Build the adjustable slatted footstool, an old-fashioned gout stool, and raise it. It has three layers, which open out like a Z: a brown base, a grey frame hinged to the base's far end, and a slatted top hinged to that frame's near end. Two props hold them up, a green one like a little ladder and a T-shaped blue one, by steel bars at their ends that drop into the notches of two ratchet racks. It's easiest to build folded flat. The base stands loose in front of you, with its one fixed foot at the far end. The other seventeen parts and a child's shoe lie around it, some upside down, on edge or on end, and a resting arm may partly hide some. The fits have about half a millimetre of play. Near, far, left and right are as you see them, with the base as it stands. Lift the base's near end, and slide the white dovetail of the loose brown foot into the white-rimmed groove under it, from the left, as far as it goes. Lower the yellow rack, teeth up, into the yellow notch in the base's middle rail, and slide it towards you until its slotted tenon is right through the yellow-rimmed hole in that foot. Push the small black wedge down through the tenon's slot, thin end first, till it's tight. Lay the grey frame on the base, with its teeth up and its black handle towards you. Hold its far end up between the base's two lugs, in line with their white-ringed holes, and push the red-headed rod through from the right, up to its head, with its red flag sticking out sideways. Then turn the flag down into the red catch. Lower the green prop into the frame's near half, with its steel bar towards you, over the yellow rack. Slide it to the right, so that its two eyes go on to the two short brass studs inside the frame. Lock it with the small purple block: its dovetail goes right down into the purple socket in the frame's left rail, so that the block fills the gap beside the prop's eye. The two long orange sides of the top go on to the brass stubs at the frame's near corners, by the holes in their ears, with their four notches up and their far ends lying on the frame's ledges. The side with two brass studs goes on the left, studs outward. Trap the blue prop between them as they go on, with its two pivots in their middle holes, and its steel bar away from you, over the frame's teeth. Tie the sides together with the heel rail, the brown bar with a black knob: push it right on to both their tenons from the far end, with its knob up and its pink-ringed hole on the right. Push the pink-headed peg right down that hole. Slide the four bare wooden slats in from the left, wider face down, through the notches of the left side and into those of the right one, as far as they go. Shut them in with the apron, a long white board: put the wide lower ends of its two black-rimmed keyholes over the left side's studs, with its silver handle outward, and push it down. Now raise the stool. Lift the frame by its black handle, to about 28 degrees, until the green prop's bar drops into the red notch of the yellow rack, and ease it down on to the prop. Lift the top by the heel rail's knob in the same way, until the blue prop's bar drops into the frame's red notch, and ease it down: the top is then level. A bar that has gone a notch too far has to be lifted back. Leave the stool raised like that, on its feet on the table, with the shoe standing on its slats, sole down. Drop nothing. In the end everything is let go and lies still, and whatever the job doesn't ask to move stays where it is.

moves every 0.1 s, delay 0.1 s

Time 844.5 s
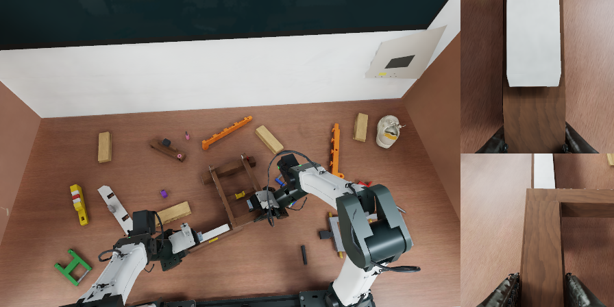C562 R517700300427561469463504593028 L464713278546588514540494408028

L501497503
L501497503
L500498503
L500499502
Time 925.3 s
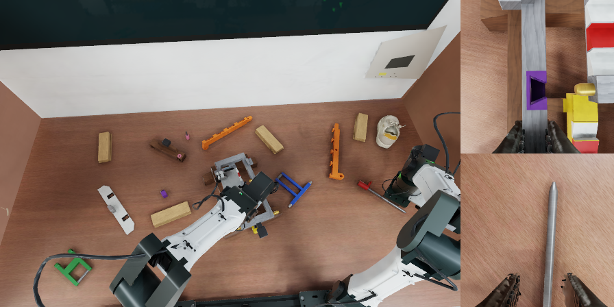C562 R639704319531595503440522423029 L499693316482587546593500536014

L499506499
L499506500
L499506500
L499506500
L499506499
L500506499
L500505499
L500504499
L500503498
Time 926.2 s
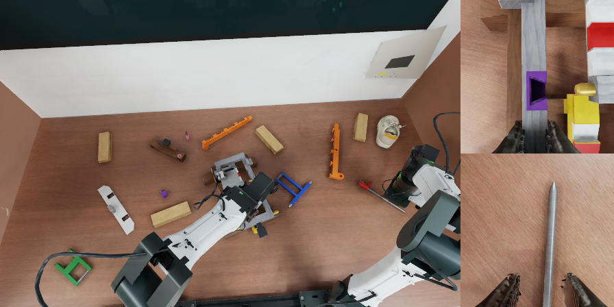C562 R639704319531595503440522423029 L499694316481587546593500537014

L500503498
L500502499
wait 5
L499503497499501501490
L498505495498501502490
L496507494496500502490
L494509493496500503490
L494510492495500503490
L494510492495500503490
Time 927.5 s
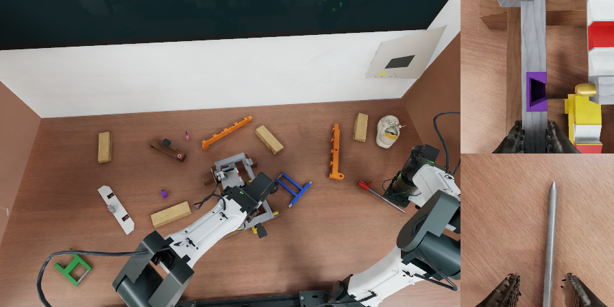C562 R639704319531595503440522423029 L499695316481587546593501537014

L494510492495500503490
L495509493496500502490
L496508493496500502490
L496505495497500501490
L494500499
L495499500
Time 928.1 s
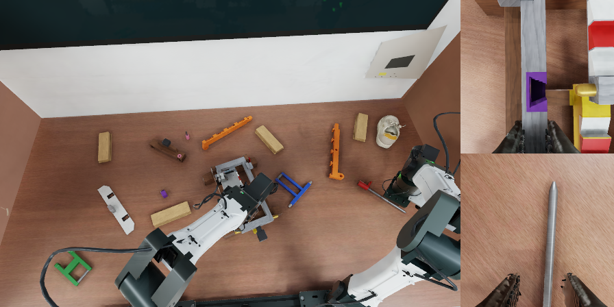C562 R639704319531595503440522423029 L499698314482589541593502536014

L495499500502499502490
L495499500
L495499500501499503490
L495499500501499503490
L495499501
L495499501
L495499501
L496499501
L496499501
L496499501
L496499501
L496499500
L497500500
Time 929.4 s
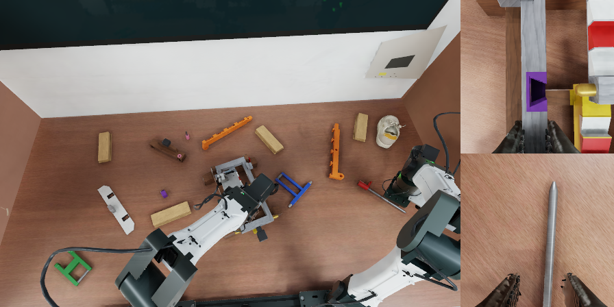C562 R639704319531595503440522423029 L499697314481589542593503536014

L498500500
L498500500
L498500502500500499490
L499501504500500498490
L499501506500500496490
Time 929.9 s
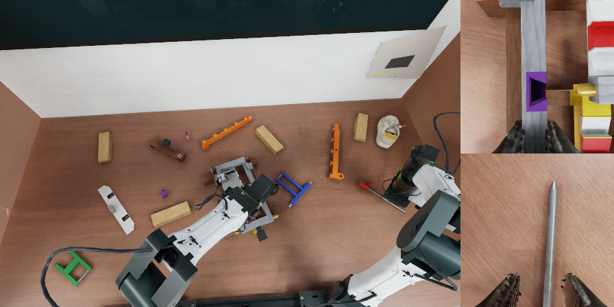C562 R639704319531595503440522423029 L499697314481589542593502536014

L499501508500500495490
L499501508500500496490
L499500507500500497490
L499499507
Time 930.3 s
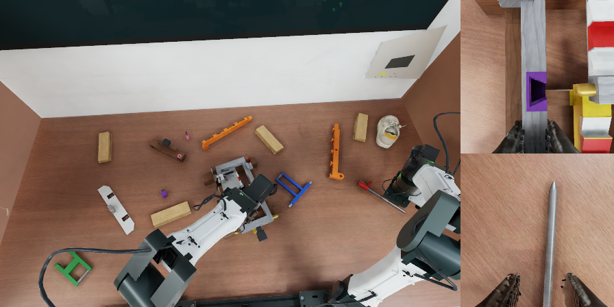C562 R639704319531595503440522423029 L499698314483589542593501536014

L499499507
L499500507
L499499507
L498499507
L499499507
R502508500500500501505 L499498507499500496490
R503515501499501501505 L499497507498500495490
R503520500 L500497506498500495490
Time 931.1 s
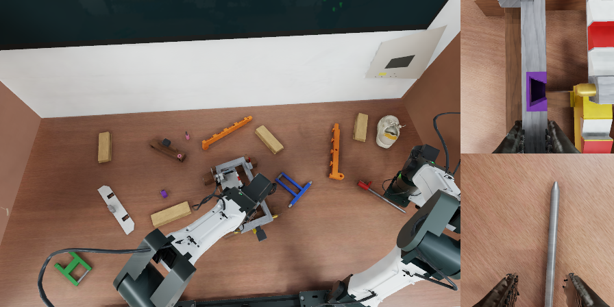C562 R640706319531595504440522423033 L499698315484590541594501535014

R502519499 L501497505499500496490
R502515498499501501500 L503496504500499496490
R500510496 L503496503500499496490
R498511496498501502500 L503496503500498496490
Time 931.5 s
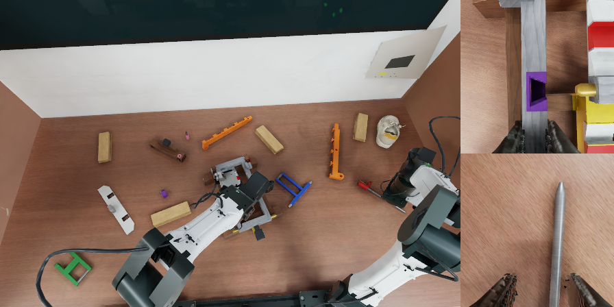C562 R641710320530595503440521423033 L498698316484590541594501534014

R498510497 L503496503500498496490
R499511498 L504496503500498496490
R500512497 L504496503501498496490
R499513496498501502500 L504496503501498496490
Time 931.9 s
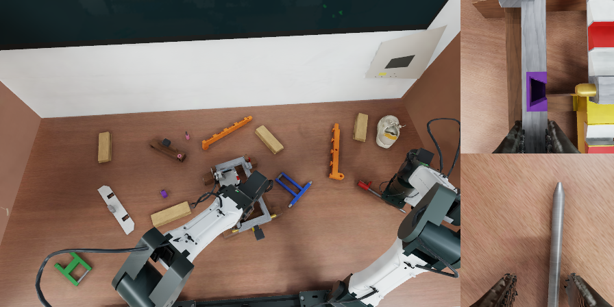C562 R642712320530595503440522423033 L498699316485590540594501534014

R498511495498501502500 L504496502500498497490
R497507496 L504496502501498497490
R498503497 L504496502501499497490
R498502497 L503497501
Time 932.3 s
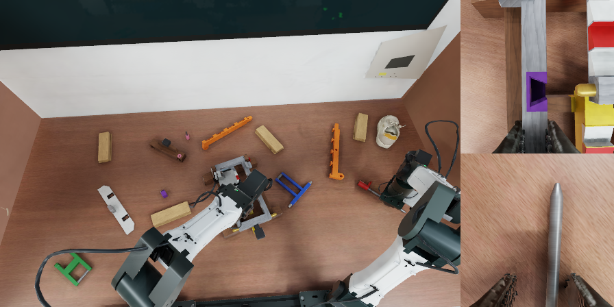C562 R642714320529596501439520423033 L498698316486591540594499535014

R498502497 L503497501
R498502497 L502497501
R498502497 L502497501
R498502497 L502497500
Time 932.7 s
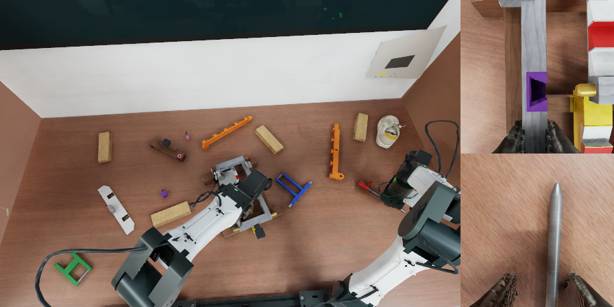C562 R642715320529596501439520423033 L498698316486591540593499536014

R498502497 L502497501
R498502497 L502497501
R498502498 L502498500
R499501499 L502498500
L501498500
L501498500
L501498500
L501498500
L501498500
